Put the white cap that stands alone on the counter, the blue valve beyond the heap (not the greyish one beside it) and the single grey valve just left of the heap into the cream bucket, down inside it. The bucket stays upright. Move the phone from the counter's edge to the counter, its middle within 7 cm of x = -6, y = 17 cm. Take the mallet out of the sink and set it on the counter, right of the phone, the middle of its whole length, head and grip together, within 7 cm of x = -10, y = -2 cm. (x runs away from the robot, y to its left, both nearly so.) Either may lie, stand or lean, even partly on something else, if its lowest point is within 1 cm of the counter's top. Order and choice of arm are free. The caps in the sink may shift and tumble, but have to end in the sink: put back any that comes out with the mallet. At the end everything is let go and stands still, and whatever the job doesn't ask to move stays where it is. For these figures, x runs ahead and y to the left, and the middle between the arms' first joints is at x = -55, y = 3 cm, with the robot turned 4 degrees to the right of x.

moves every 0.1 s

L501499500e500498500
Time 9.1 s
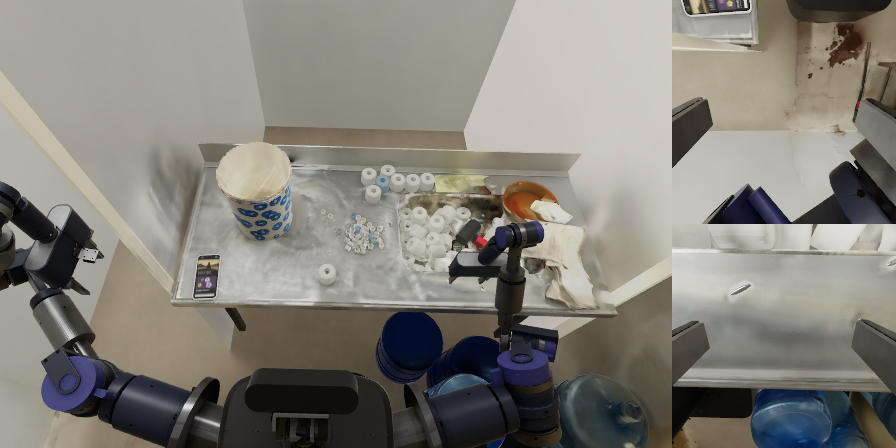C558 R608802383499600505600501502090e630793333 L355726351503600496500496400089e307720349

R500502497 L506496500e502494502
R500502497 L510492499502501500500e503488504
R501501498 L513487498503501500500e504482504
L517483497503500500500e504475504
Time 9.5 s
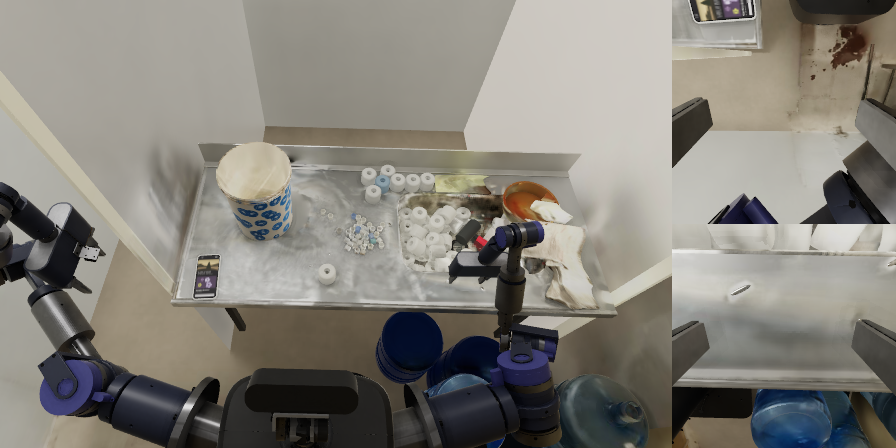C558 R608802384499600505600501502090e630793333 L359722351503600499500499400089e308714350

L520480496504500500500e505470503
L521478494505499500500e505465501
L522476492505498500500e504461498
L523474489505498500500e504458494
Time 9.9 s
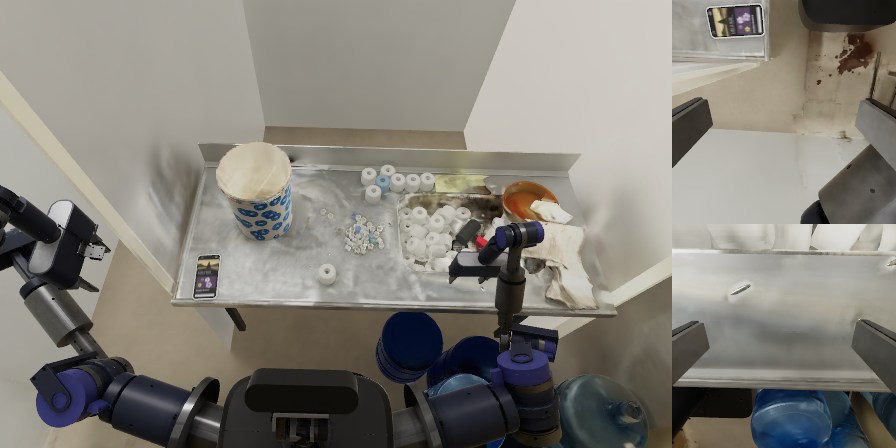C558 R608802383499600505600501502090e630793333 L367713348503600505503505400089e310700349

L523473486505497500500e504455490
L522474483505496499500e502455485
L522474481505494499500e501455479
L521475479505493498500e500456474
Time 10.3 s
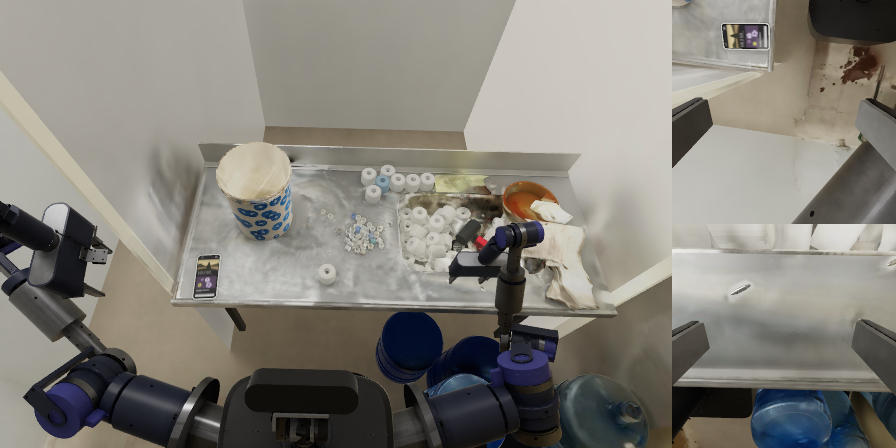C558 R608802383499600505600501502090e630793333 L377702341505599512510512401089e310682342

L520476478505493497500e499459470
L518477477504492497500e498462466
L517479476504491496500e497466463
L516481476504491495500e496471461
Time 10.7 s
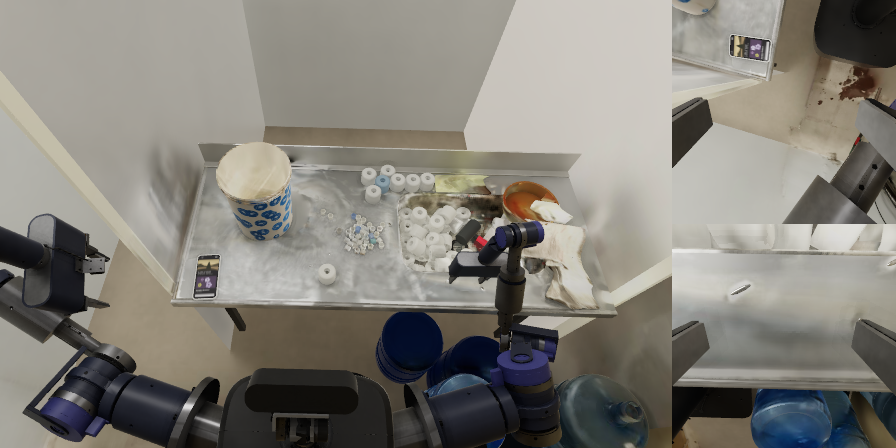C558 R608802383499600505600501502090e630793333 L384693332509598519523516404089e309667328

L515483477503491494500e496476461
L514485478502491494500e495481461
L512487479502492494500e496485463
L511488482502493494500e496489466
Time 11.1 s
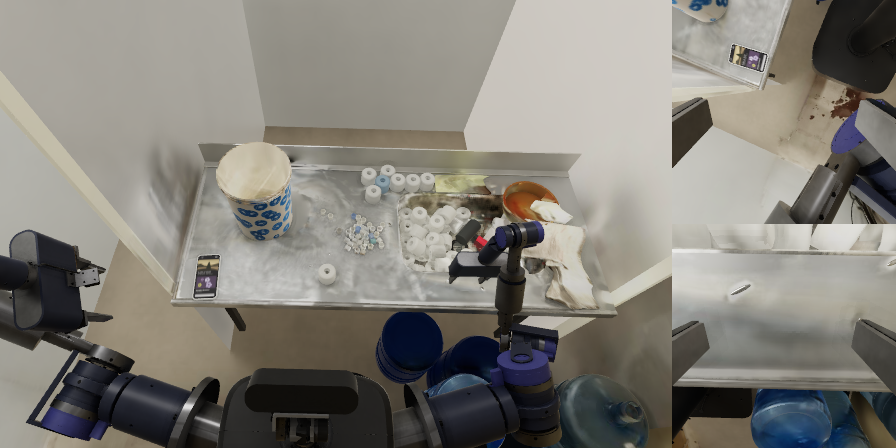C558 R608802383499600505600501502090e630793333 L389688324515596523535516408089e307660315

L509490485502494494500e496492471
L507493487501495495500e497495476
L506495490501497497500e498496482
L504497494501498498500e500497490
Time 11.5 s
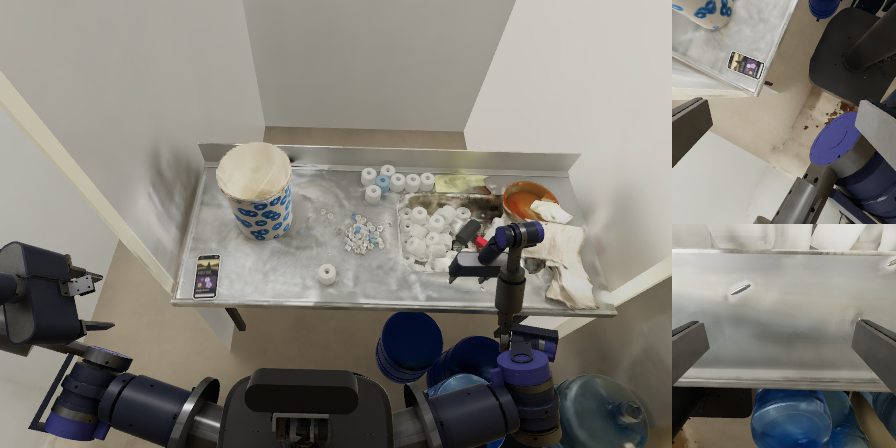C558 R608802383499600505600501502090e630793333 L392684319520594526542515411089e305658305

L501499497e500499496
L500501499
hold
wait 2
L505500501498499500500e504495500
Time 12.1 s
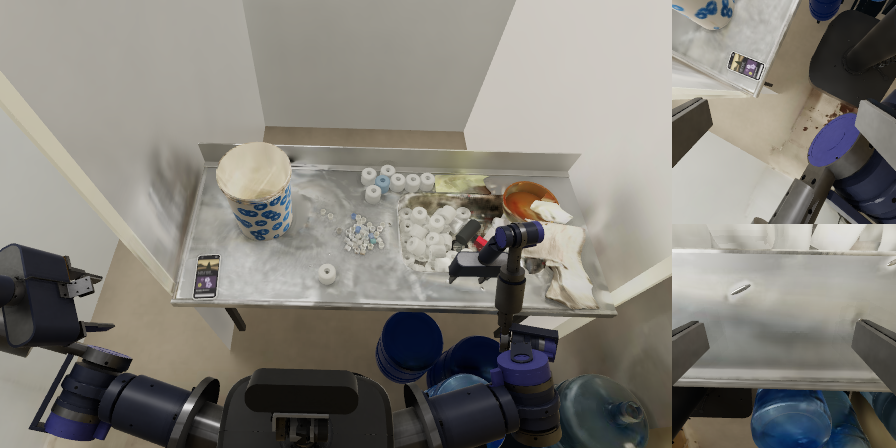C558 R608802383499600505600501502090e630793333 L392684318520594526543515411089e306657305

L516498506496498500500e511486502
L531496514493496500500e523474506
L547497523489493500500e535464511
L561503533487491500500e548458518
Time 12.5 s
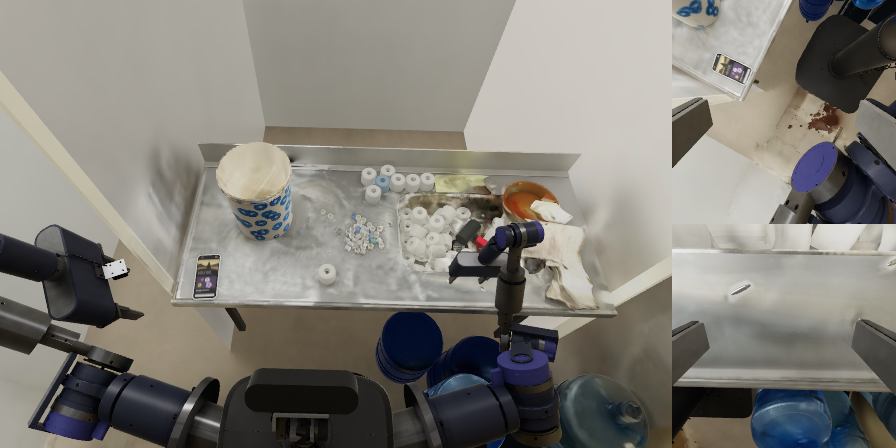C558 R608802383499600505600501502090e630793333 L404683323520597517548506412089e314648306

L572512544487489501500e561457525
L580525554487487502500e574459533
L584541563488486503500e586466540
L584560569491486504500e595478546
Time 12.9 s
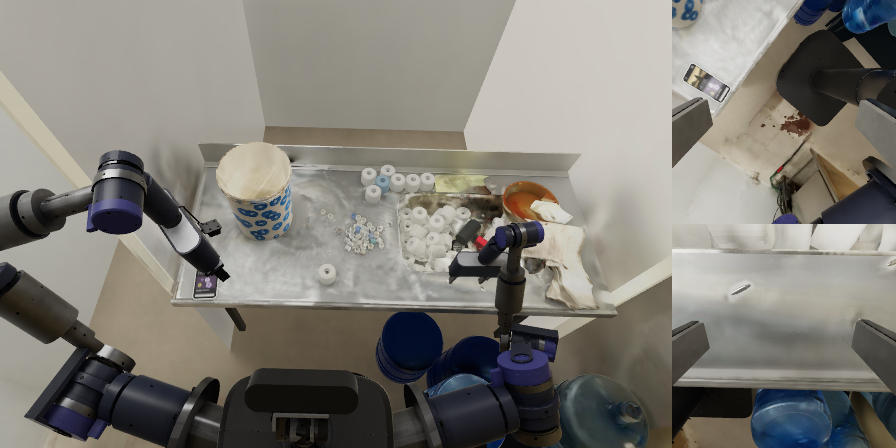C558 R608802383499600505600501502090e630793333 L443695348516599501565490425089e349632321

L582578571494486506500e602491549
L576593568496487507500e606506549
L568604562499490507500e604521545
L558610552501493507500e599533539
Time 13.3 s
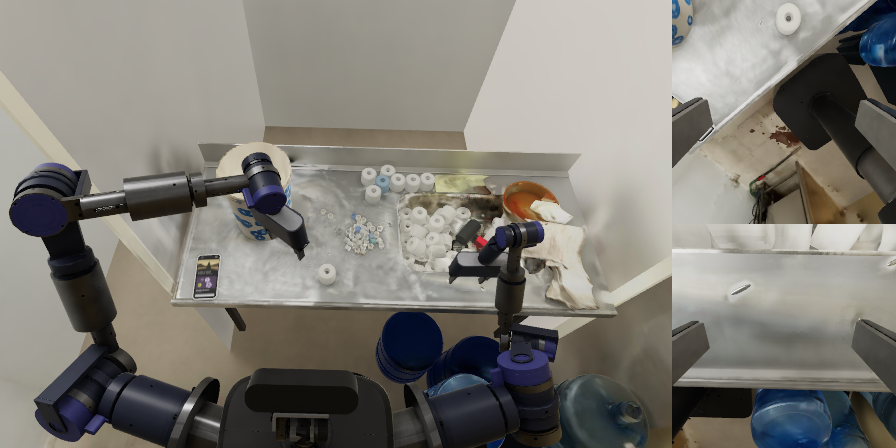C558 R608802383499600505600501502090e630793333 L474734376508600500578494438089e391635339

L550609540502496507500e592541531
L542603529503499506500e582546522
L534591518504501505500e568545514
L527575510504502504500e554540508
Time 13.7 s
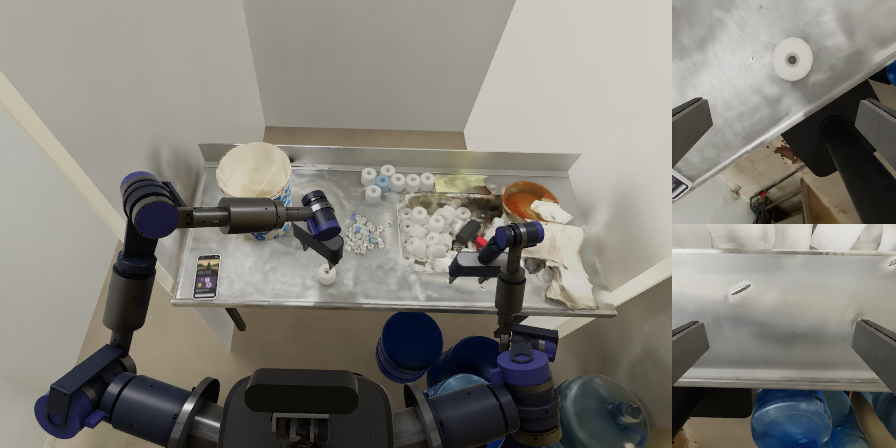C558 R608802383499600505600501502090e630793333 L491773387500600505579503439089e422652348

L520556504503502502500e539531503
L511533501e522519501
L504512500e509508500
L501502500
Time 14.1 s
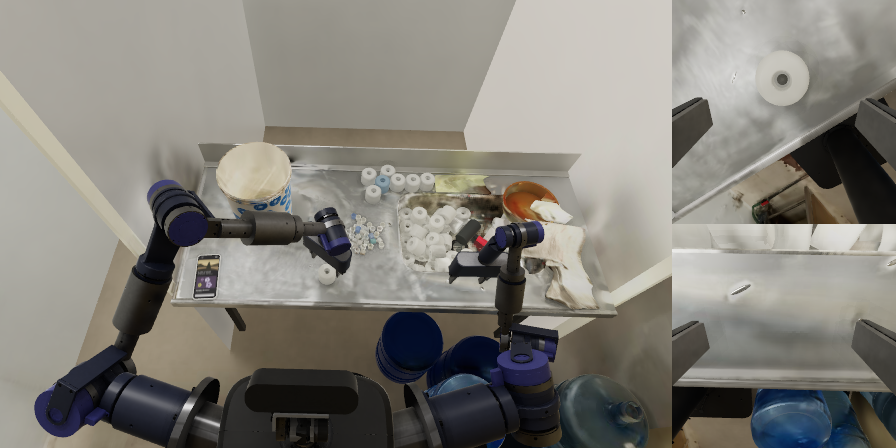C558 R608802383499600505600501502090e630793333 L495785388499600507578505438089e431660349

hold
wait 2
L501513503499500500500e501511509
L502541508496500500500e500536527
L500564509493499499500e499555539
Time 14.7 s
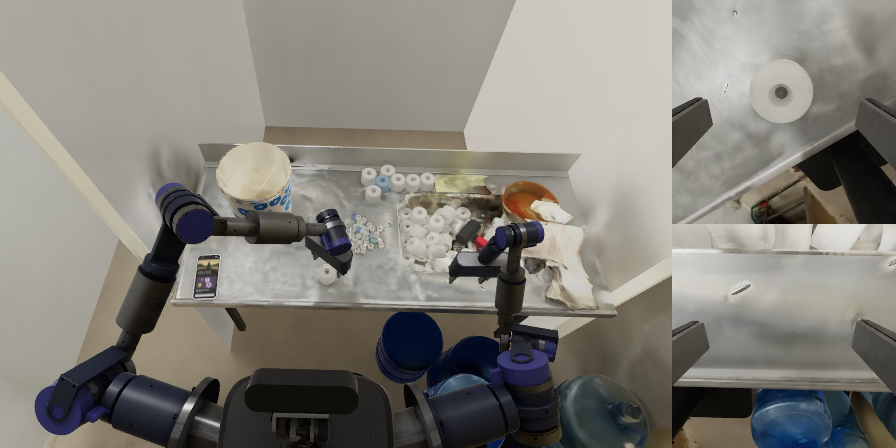C558 R608802383499600505600501502090e630793333 L496796390500600504579502438089e432667354

L497557506493499499500e498548531
L497528501497500500500e499523513
L500506500
hold
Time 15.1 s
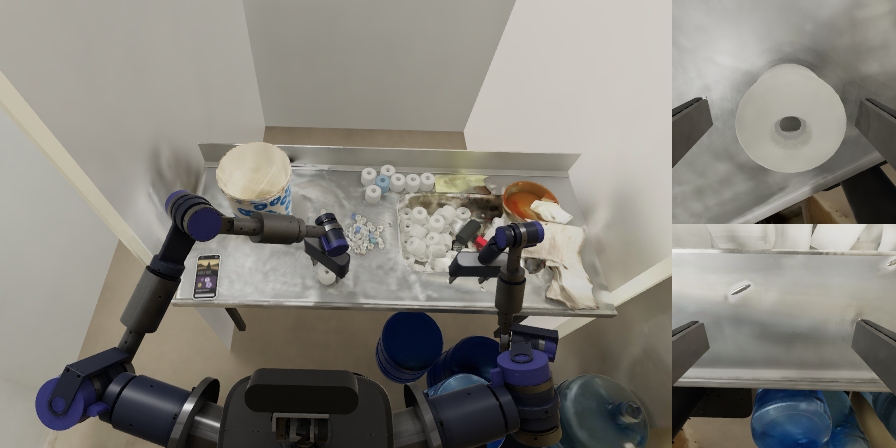C558 R608802383499600505600501502090e630793333 L495806391500600500579500439089e431677361

hold
hold
L500500500500500500461
L500500500500500500461
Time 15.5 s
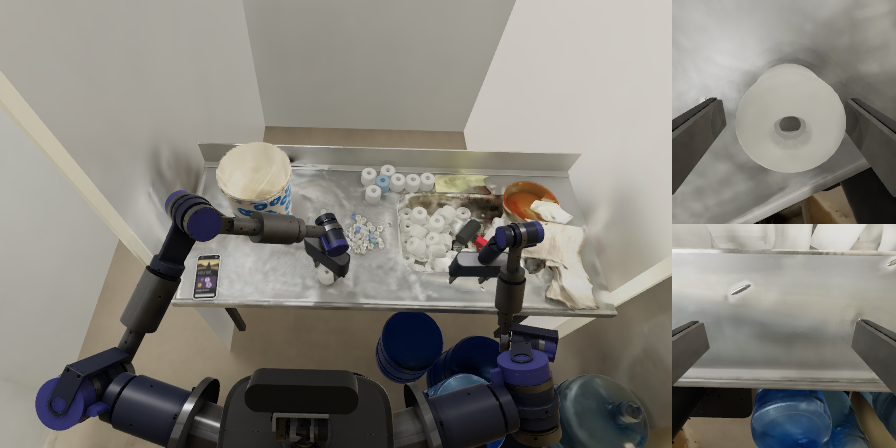C558 R608802383499600505600501502090e630793333 L495806391500600500579500439065e431677361

L500500500500500500478
L500500500500500500494
L500500500500500500494
L500500500500500500494
L500500500500500500504
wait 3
L501490504e495498502
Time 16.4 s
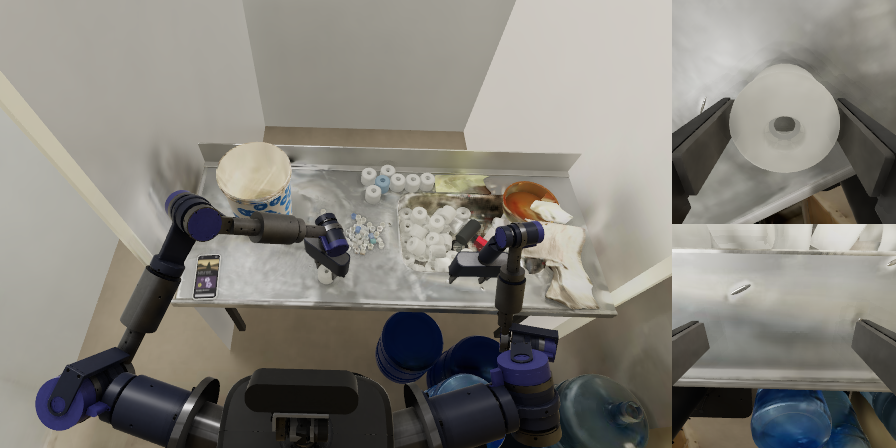C558 R608802383499600505600501502090e630793333 L495806391500600500579500438057e430677361

L502465516501501499500e483491506
L500432532504502498500e468483509
L492403546507501497500e456478510
L479386555509498497500e448476509
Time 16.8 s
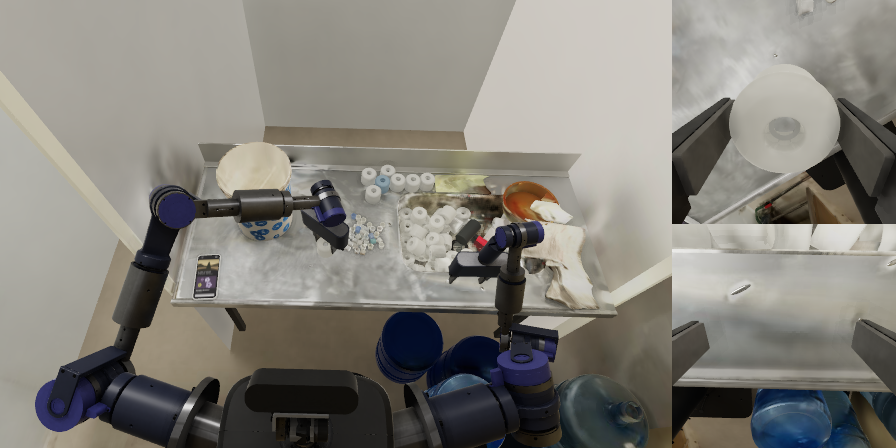C558 R608802383499600505600501502090e630793333 L493775406503600507578502438057e417671365

L464381555509495497500e446479507
L454390547508493497500e449483505
L454412536507493498500e459487502
L468446521504496499500e475493501
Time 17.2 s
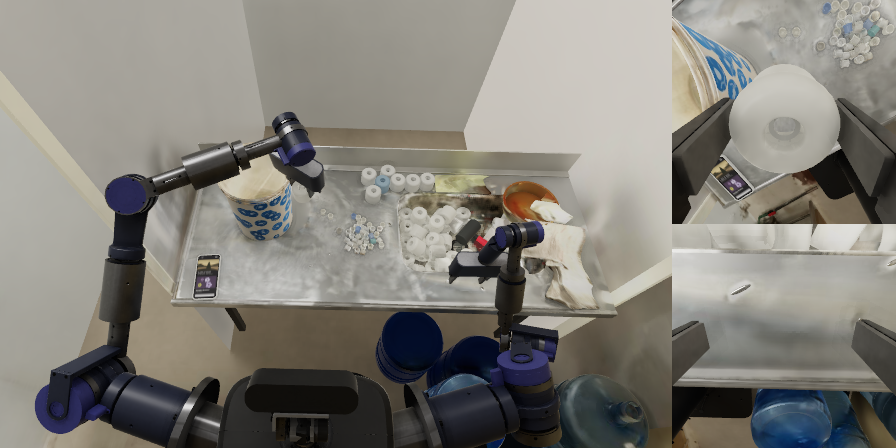C558 R608802383499600505600501502090e630793333 L476733425505598519583506445057e399664367

L487479507e490497500
L498497501
hold
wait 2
L492498507500498500500e497505504
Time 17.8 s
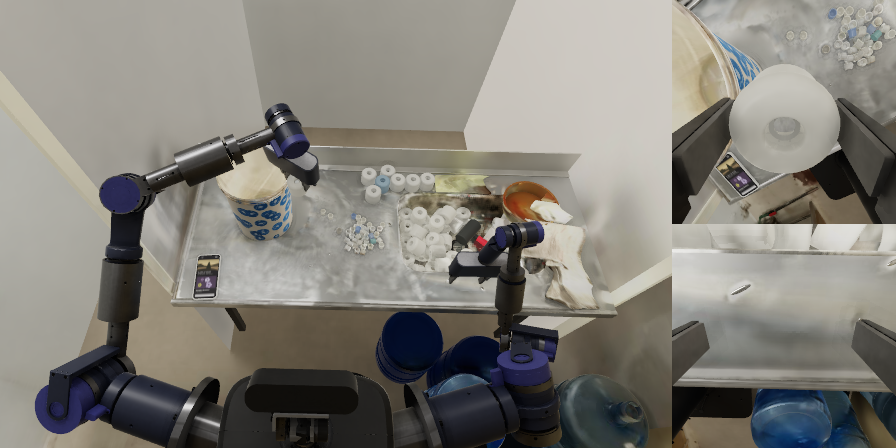C558 R608802383499600505600501502090e630793333 L474730426505598519584506446057e396665368

L470495524499494502500e492520513
L441498539497489505500e487537522
L418510541493484506500e484546524
L415519530490482506500e484545521
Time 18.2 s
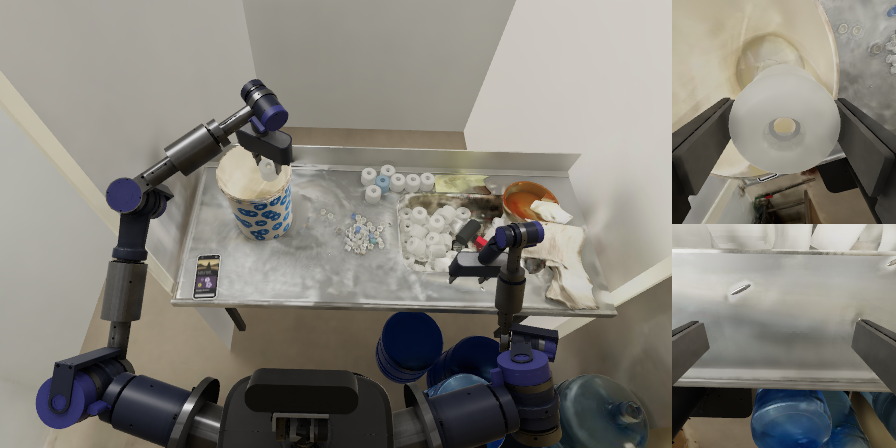C558 R608802383499600505600501502090e630793333 L448731441495599512592510461057e392677374

L438518515492487505500e489532513
L475510504496495502500e495514505
L496503501
hold
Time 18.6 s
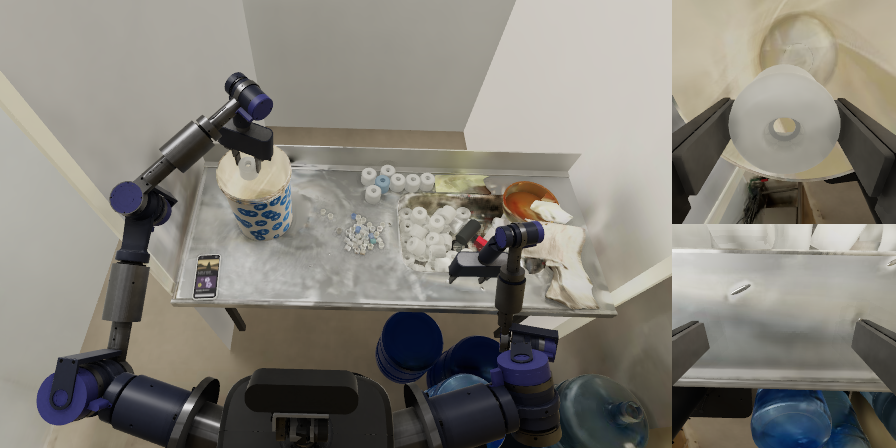C558 R608802383499600505600501502090e630793333 L437735444490599507594511468057e389685378

hold
hold
L502515505e500509503
L507553518500501497500e501531509
L512598529500503495500e500558513
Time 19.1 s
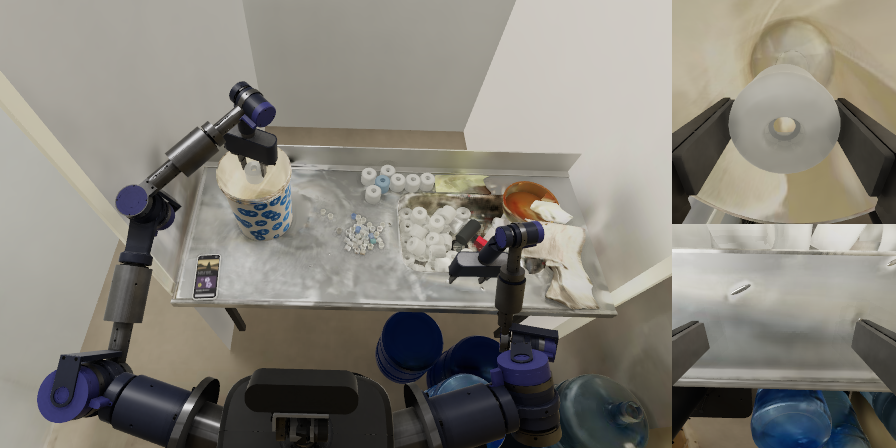C558 R608802383499600505600501502090e630793333 L440750449494600507594508466057e390693379

L511628529499504495500e502576512
L508636521499503496500e501580507
L503620510499503497500e499570501
L500580501499502498500e497546498
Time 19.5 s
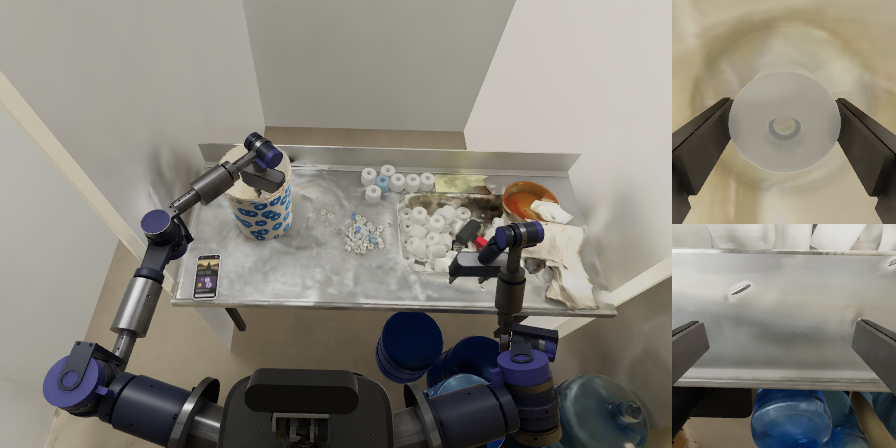C558 R608802383499600505600501502090e630793333 L442799456500600506592503462057e390721382

L500532499e497519499
L500506500
hold
hold
hold
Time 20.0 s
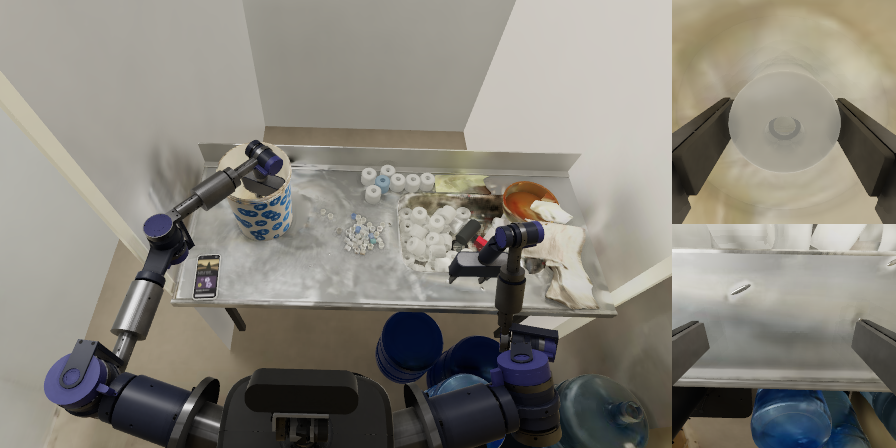C558 R608802383499600505600501502090e630793333 L442804456500600506592502462057e390725382

L500500500500500500515
L500500500500500500515
L500500500500500500505
hold
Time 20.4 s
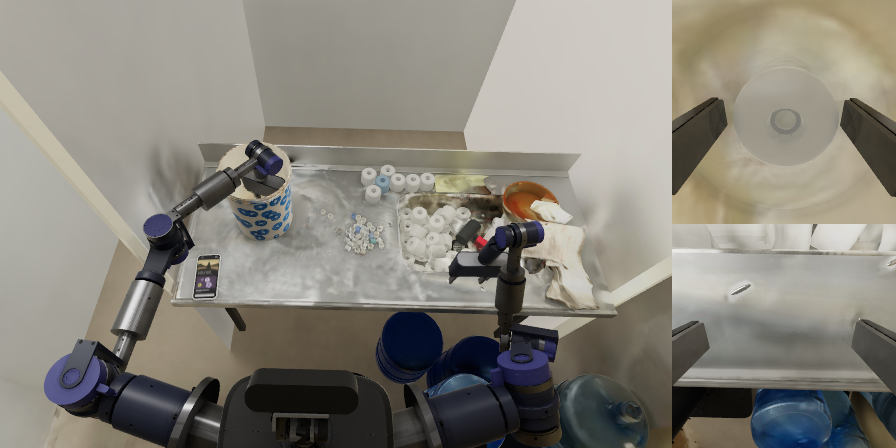C558 R608802383499600505600501502090e630793333 L442804456500600506592502462071e390725382

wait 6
L501485499500502500500e498494501
L502447496500508501500e499477502
L502403491499513501500e502458502
L500376482499517502500e504445500
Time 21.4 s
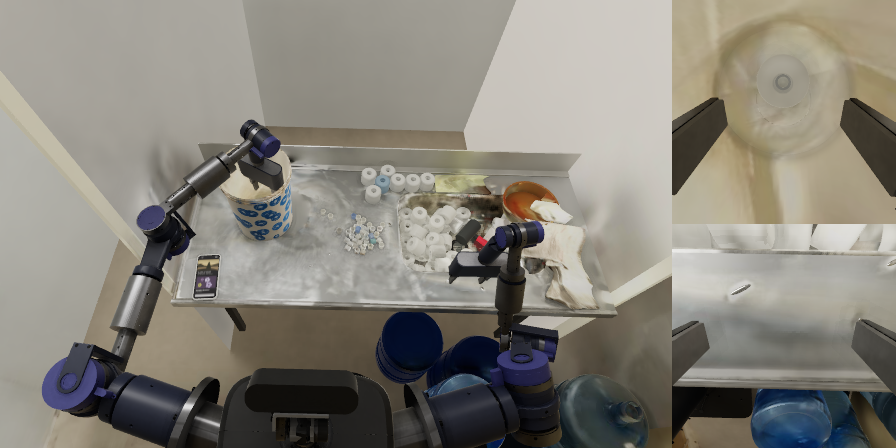C558 R608802383499600505600501502090e630793333 L442776453500600505586503449071e390714382

L496373473499519502500e503443496
L492391471499516502500e502451494
L493430479499510501500e502468495
L498472491500504500500e501487498
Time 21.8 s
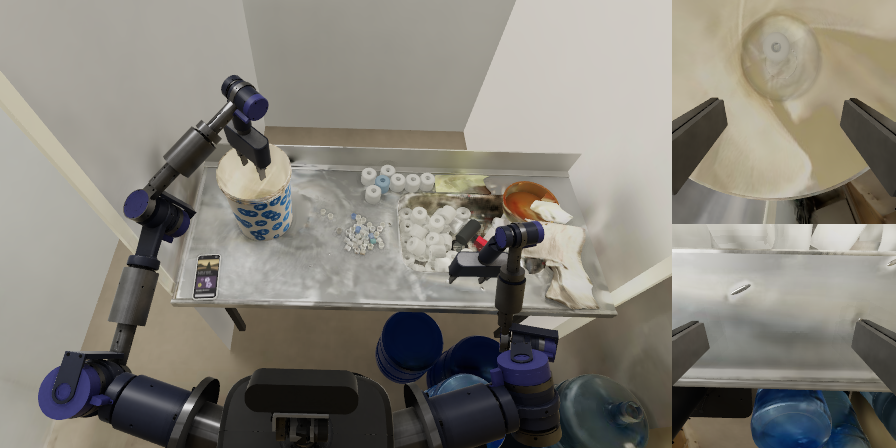C558 R608802383499600505600501502090e630793333 L440740443498600504574504433071e390697381

L500494498
hold
hold
hold
L507500501501504500500e505500500
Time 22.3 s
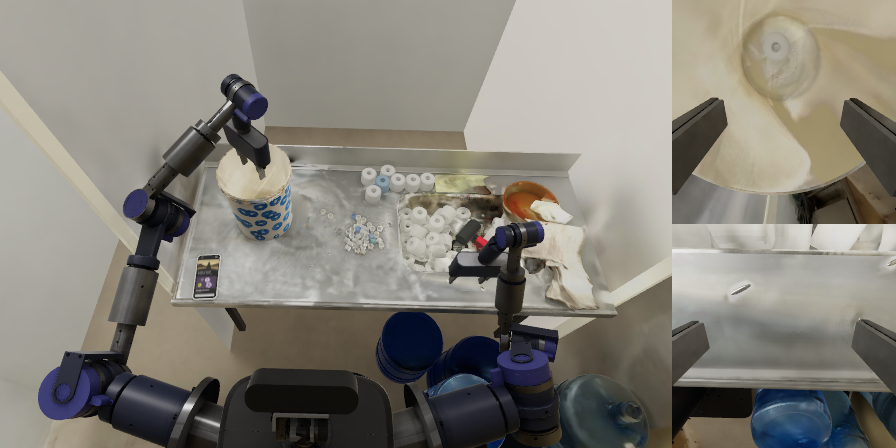C558 R608802383499600505600501502090e630793333 L440738443498600504574504433071e390696380

L528498502504513499500e515500499
L552496502507523497500e525500497
L568495500509530496500e532500495
L572494497510531497500e533501494
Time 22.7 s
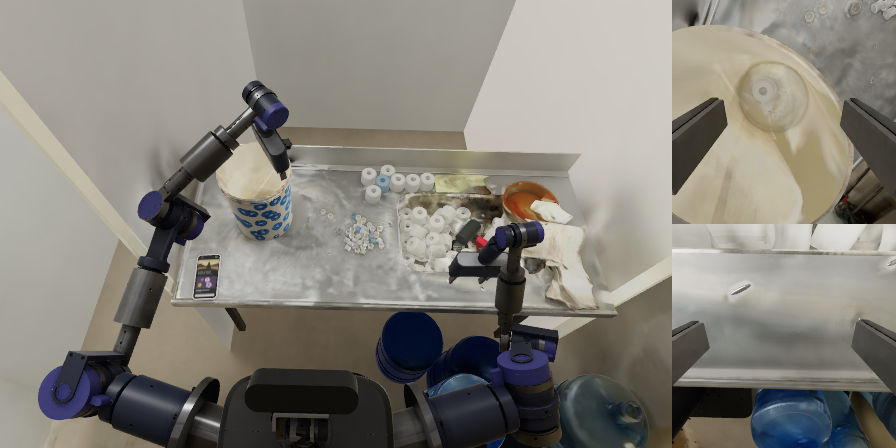C558 R608802383499600505600501502090e630793333 L462736444506599514545510411071e400696379

L562494495509526498500e529501494
L540496495506516499500e519500496
L516498498502506499500e507500498
L503499500
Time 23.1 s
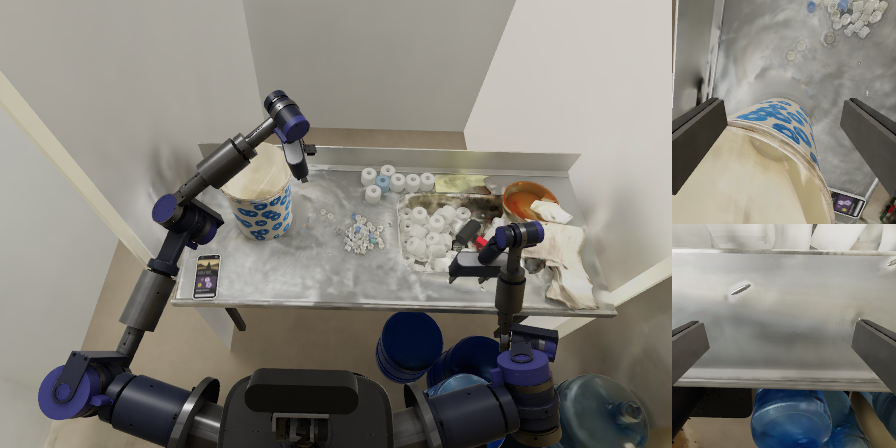C558 R608802383499600505600501502090e630793333 L476735442511597519526516405071e408697377

hold
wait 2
L509520501500503501500e507510500
L532569502498510502500e521535499
L555622495497517502500e536561494
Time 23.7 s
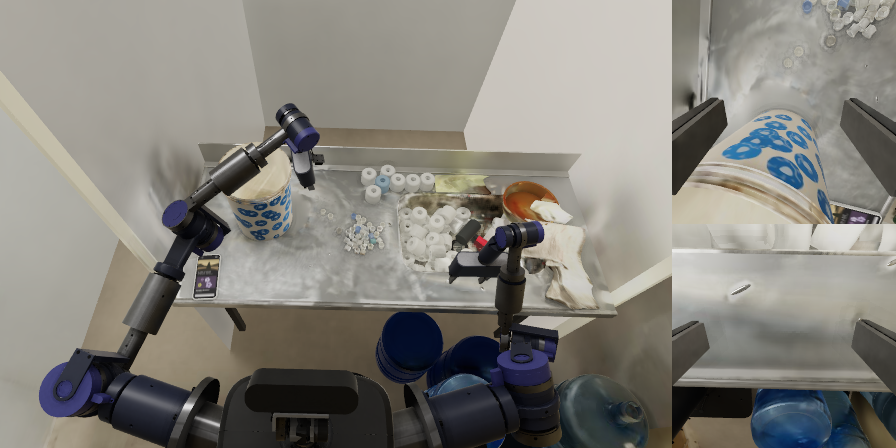C558 R608802383499600505600501502090e630793333 L485754443512598518517516403071e413706376

L563648481497521502500e541575487
L555638470497520502500e537570481
L536593473497513501500e526547483
L515538486499505500500e510519492
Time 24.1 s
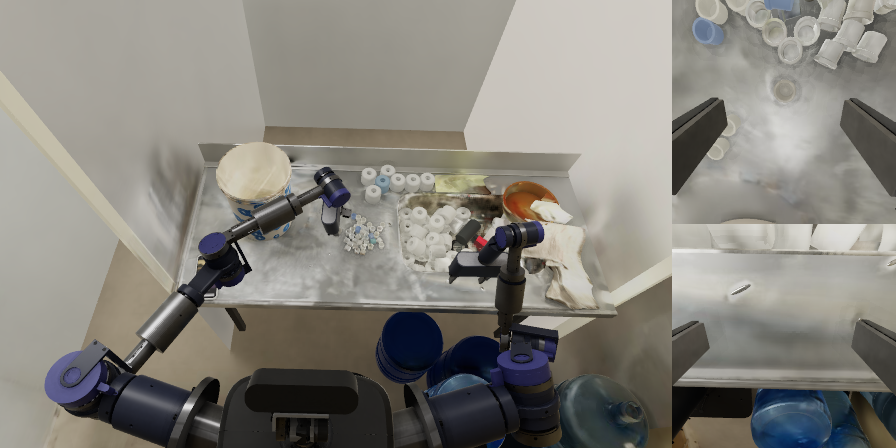C558 R608802383499600505600501502090e630793333 L504800433513599511493512401071e426729371

L503507497
hold
hold
hold
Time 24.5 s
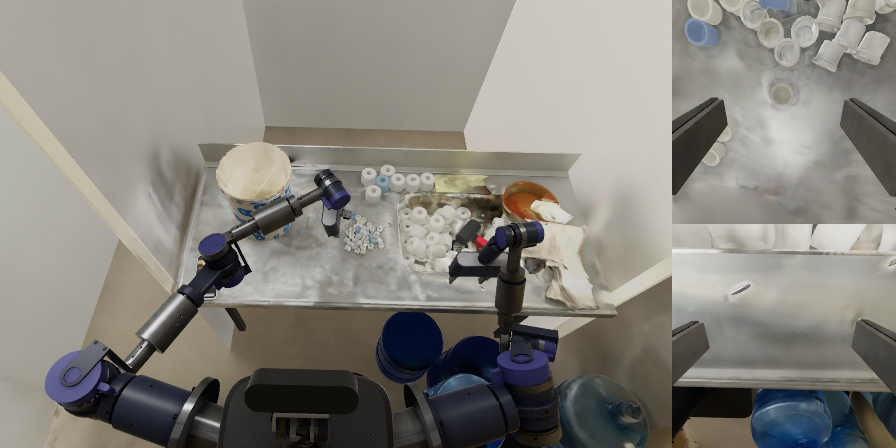C558 R608802383499600505600501502090e630793333 L504801433514598511493512401071e425730371

L500500500500500500461
L500500500500500500461
L500500500500500500478
L500500500500500500495
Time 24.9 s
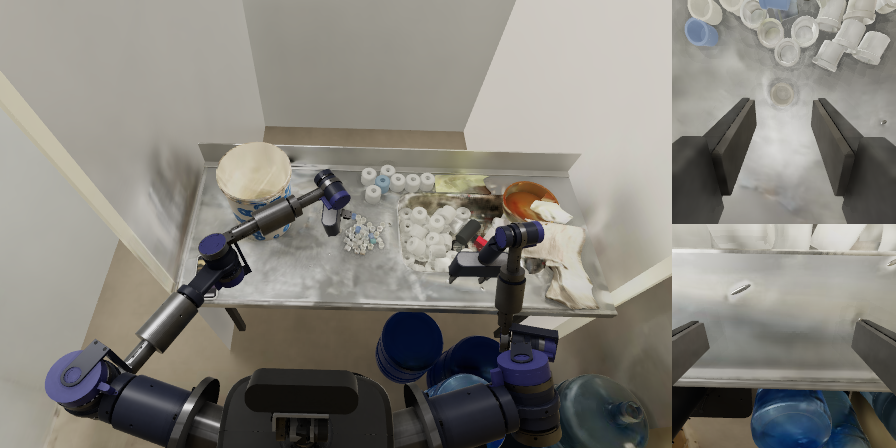C558 R608802383499600505600501502090e630793333 L504801433514598511493512401034e425730371

hold
hold
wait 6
L502511502e506503496
L506529505e515510490
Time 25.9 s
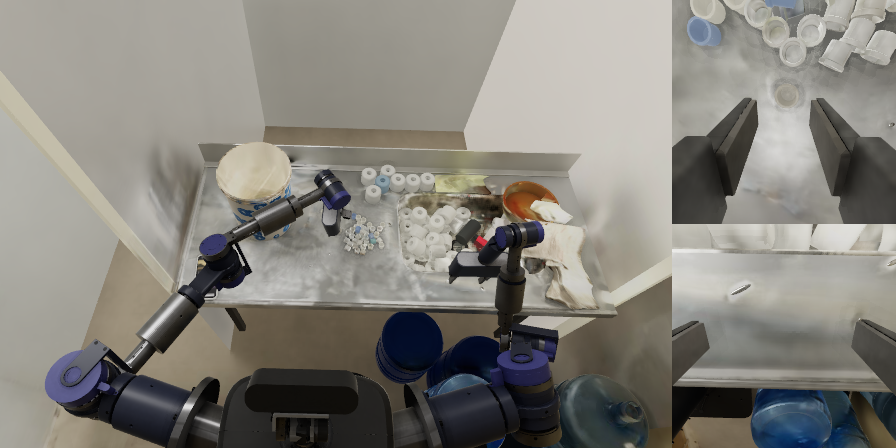C558 R608802383499600505600501502090e630793333 L504802434514598512493513401032e426730370

L506533504e516512489
L503517500e506508495
L501504499e498504500
hold
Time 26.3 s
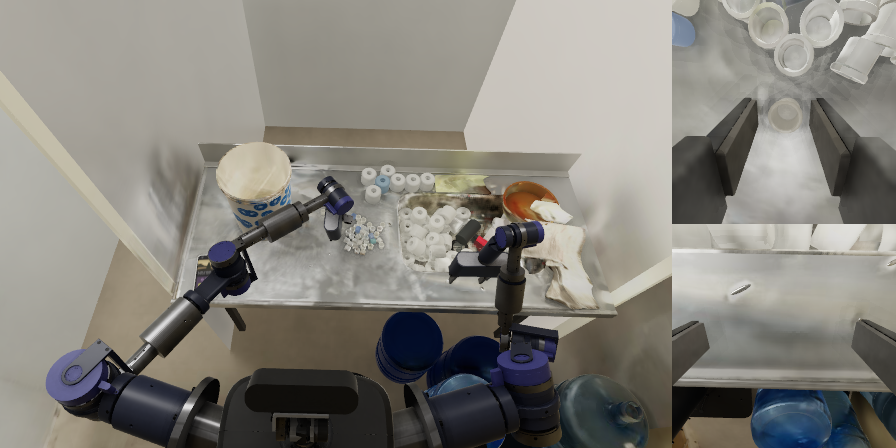C558 R608802383499600505600501502090e630793333 L506811434513598511492512401032e431733367

Le496502502
Le496502502
L500500500500500499481e495501502
L500500500500500499481e496502502
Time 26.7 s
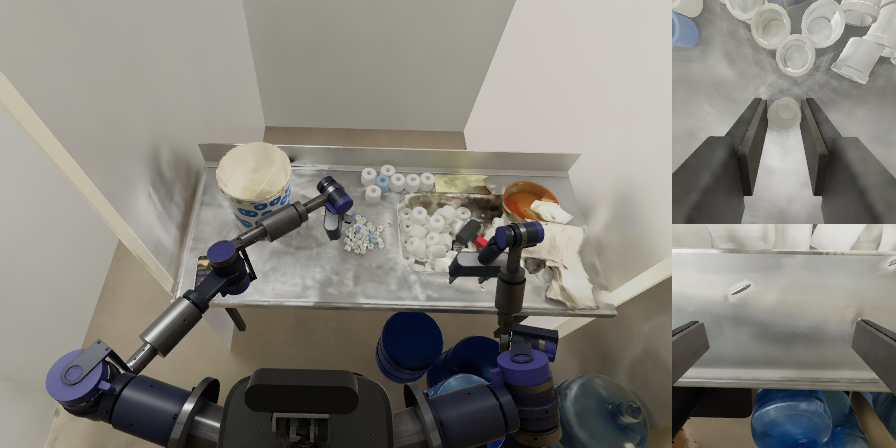C558 R608802383499600505600501502090e630793333 L506810435514598512493513401020e430733367

L499500501500500500493
L500500500500500500494
L501500499500500500494
L500500500500500500504
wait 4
L494484506500498500500e495493504
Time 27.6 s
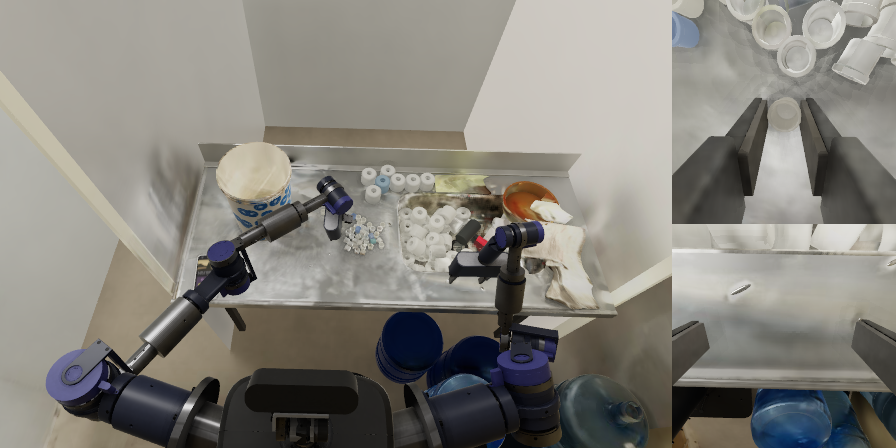C558 R608802383499600505600501502090e630793333 L505810435514598511493512401019e429731368

L479443519500492500500e486472513
L461395530501485500500e475446520
L448361529501482499500e467429520
L444353517501483498500e464425514
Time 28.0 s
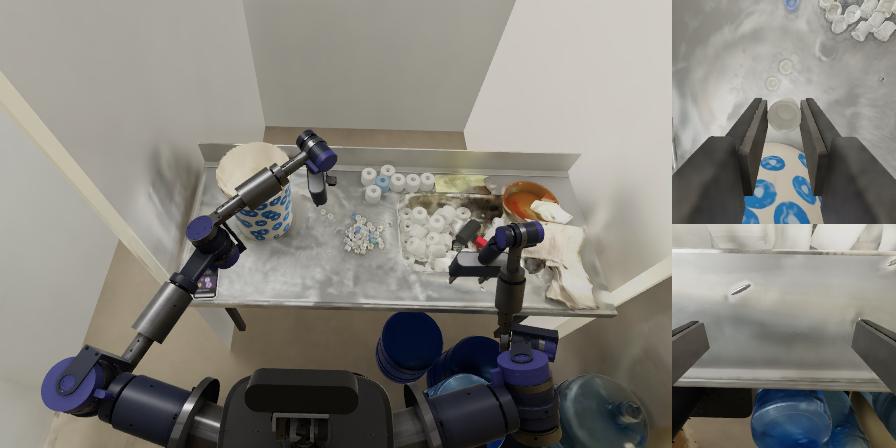C558 R608802383499600505600501502090e630793333 L488765445511598514515513402019e421712374

L450371505502486497500e466435507
L467416499502491498500e476458502
L486467498500496499500e491483500
L498494499
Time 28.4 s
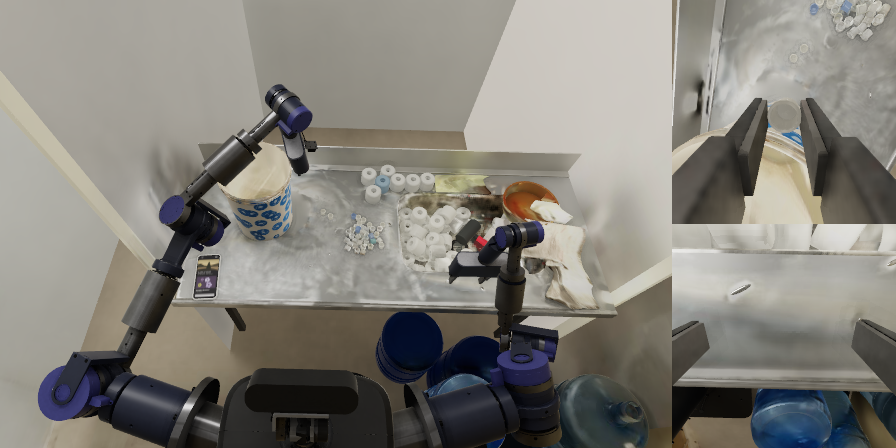C558 R608802383499600505600501502090e630793333 L477736445512598517526514404019e412695376

hold
hold
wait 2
L471499501497495502500e485500505
L410497499490483507500e456501512
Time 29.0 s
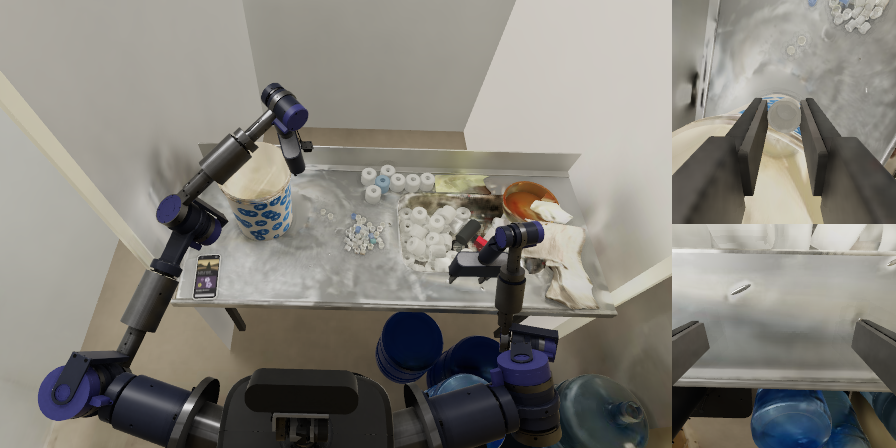C558 R608802383499600505600501502090e630793333 L474736444511598515528512405019e410695376

L366495493484474511500e435501514
L387495489487478509500e446501509
L450497493494490504500e474501503
L491500499
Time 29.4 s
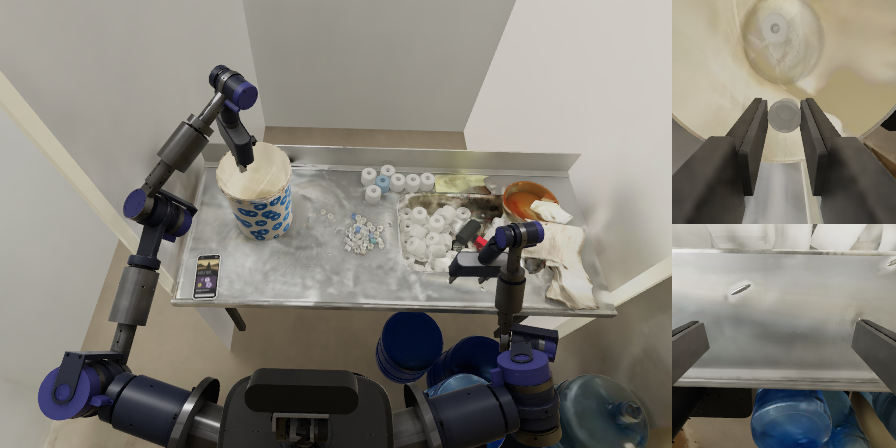C558 R608802383499600505600501502090e630793333 L432735442496600499554501416019e390696380

hold
hold
hold
L501521504e499511502
L504573512498498501500e499539506
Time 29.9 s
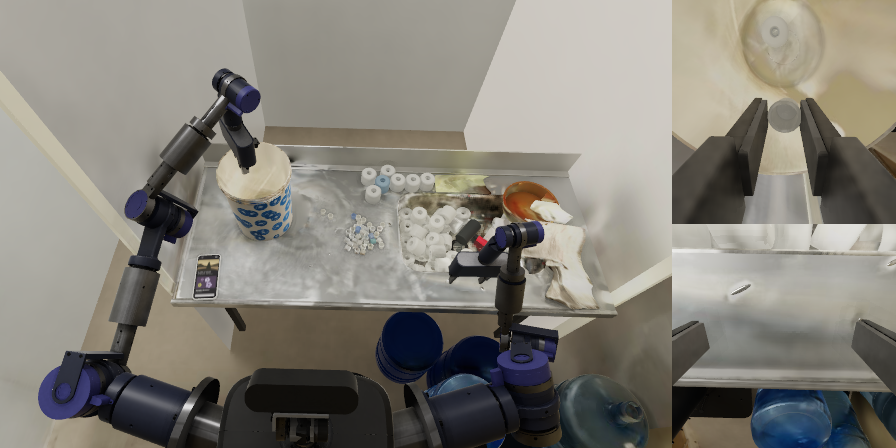C558 R608802383499600505600501502090e630793333 L433737443496600500553502415019e390697381

L503632514495496503500e502568506
L500664504493496504500e501583501
L496655491493497504500e499577495
L494605486495498503500e498553494
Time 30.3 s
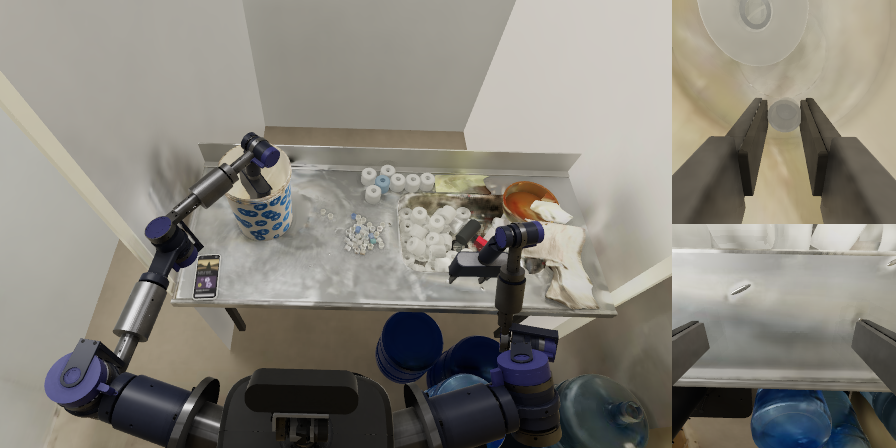C558 R608802383499600505600501502090e630793333 L433801444492599490558497418019e390728381

L497543492e498523497
L499509498
L500500500
hold
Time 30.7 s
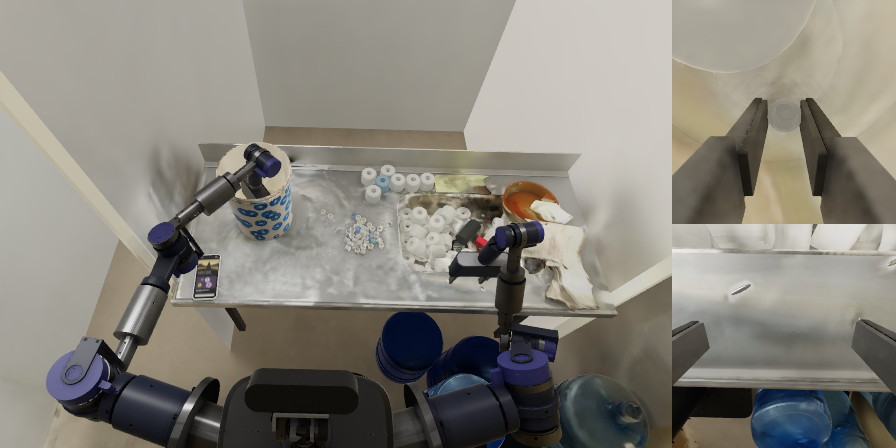C558 R608802383499600505600501502090e630793333 L432808443491599489558496419019e390733380

hold
L500500500500500500514
L500500500500500500513
hold
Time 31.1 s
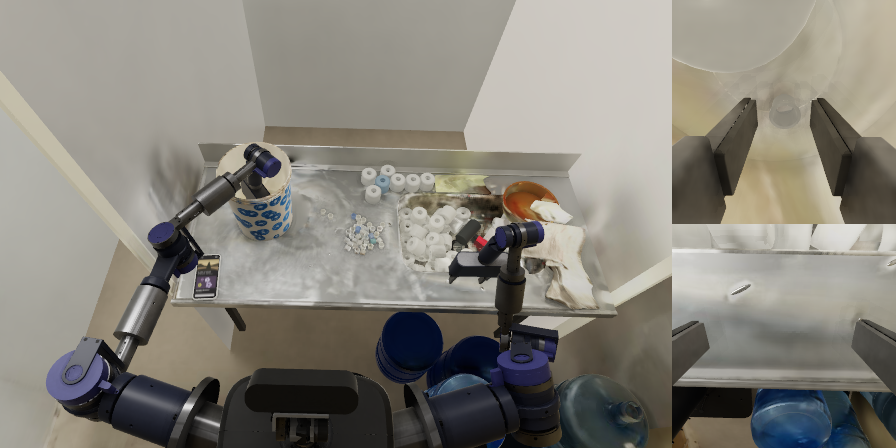C558 R608802383499600505600501502090e630793333 L432808443491599489558496419032e390733380

hold
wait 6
L501495502501499500500e498498500
L504481506503495500500e499491502
L508462510505489499500e500483503
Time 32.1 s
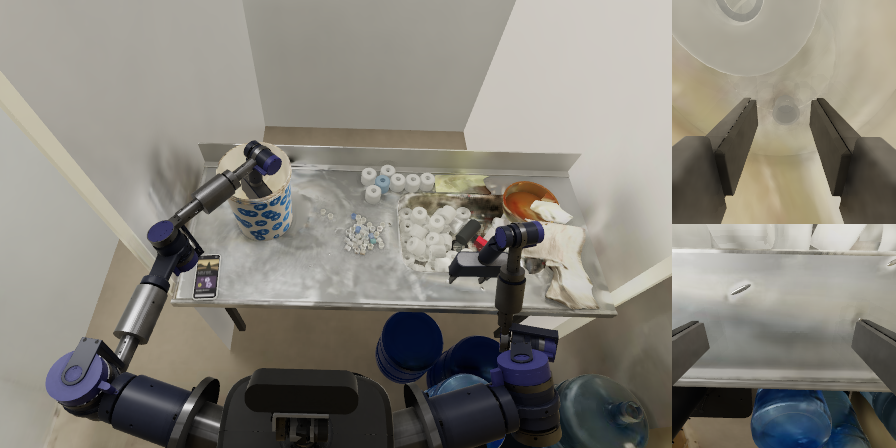C558 R608802383499600505600501502090e630793333 L434802445492599492563499422032e390730381

L510444513507485499500e501475504
L512431514509482499500e502468503
L512423513510480498500e502464503
L511419511510480497500e502463501
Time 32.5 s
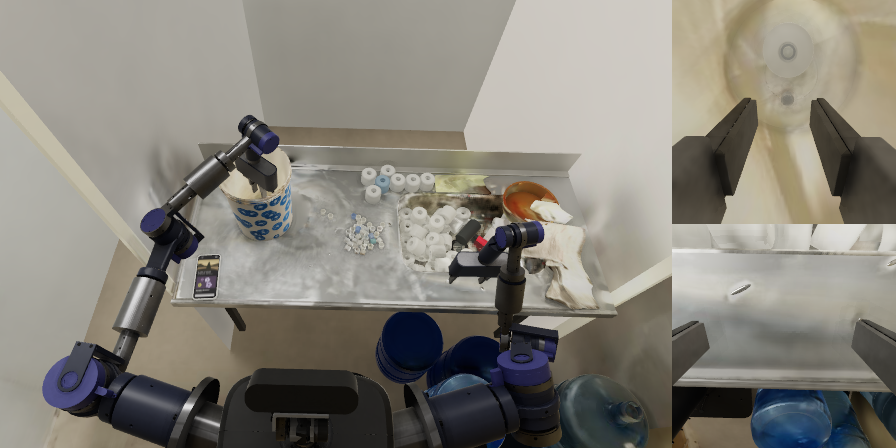C558 R608802383499600505600501502090e630793333 L438778449495600501580505441032e391719382

L510420507510480497500e502463500
L509426504510481496500e501466499
L506437501508484496500e500471498
L503452499506488497500e500478498
